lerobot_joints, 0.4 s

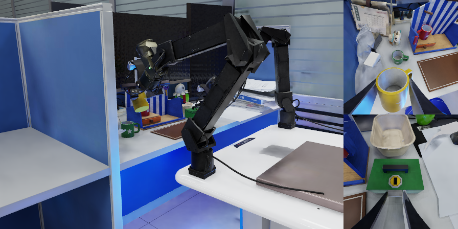R joints 38 95 36 14 41 35, 351 -173 42, 79 -20 -58, -25 -97 0, 24. L joints -2 54 40 -24 10 10, 306 261 175, 74 -21 -64, -28 -96 0, 52. Camera -442 910 365, 65 -71 -25, -74 -68 0
{"right_j1.pos": 37.5, "right_j2.pos": 95.0, "right_j3.pos": 35.9, "right_j4.pos": 13.6, "right_j5.pos": 40.6, "right_j6.pos": 35.3, "right_grip.pos": 27, "left_j1.pos": -2.1, "left_j2.pos": 54.5, "left_j3.pos": 40.5, "left_j4.pos": -24.1, "left_j5.pos": 10.3, "left_j6.pos": 9.6, "left_grip.pos": 59}

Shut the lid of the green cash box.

{"right_j1.pos": 37.6, "right_j2.pos": 95.1, "right_j3.pos": 35.9, "right_j4.pos": 14.0, "right_j5.pos": 41.2, "right_j6.pos": 35.3, "right_grip.pos": 48, "left_j1.pos": -2.1, "left_j2.pos": 54.5, "left_j3.pos": 40.5, "left_j4.pos": -24.1, "left_j5.pos": 10.3, "left_j6.pos": 9.6, "left_grip.pos": 44}
